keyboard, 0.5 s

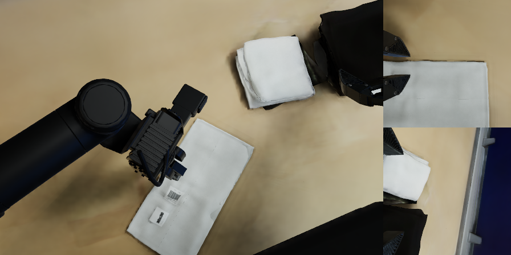R 310 631 323, -42 59 70, 85 -3 53, 108. L -55 792 140, 0 100 1, 86 0 -51, 31. Camera 856, 0 96 28, 100 0 0

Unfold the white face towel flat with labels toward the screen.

L> a2 f10 s5 e1 x1
